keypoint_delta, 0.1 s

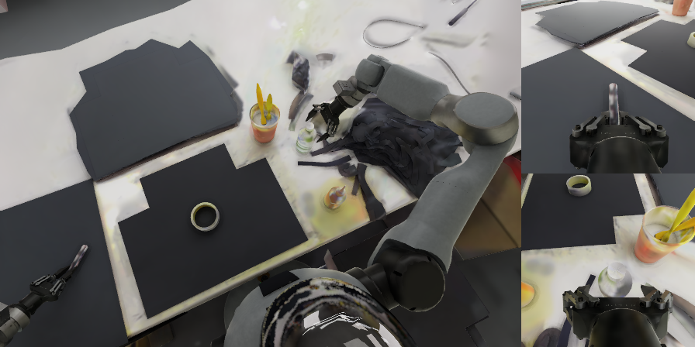R 186 934 526, -50 85 -18, -35 0 94, 93. L -639 1024 53, 27 64 72, 94 0 -35, 18. Camera 1056, 0 93 36, 100 0 0

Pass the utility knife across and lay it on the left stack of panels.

R495510498499500504503501496 L499507499484500507517500494
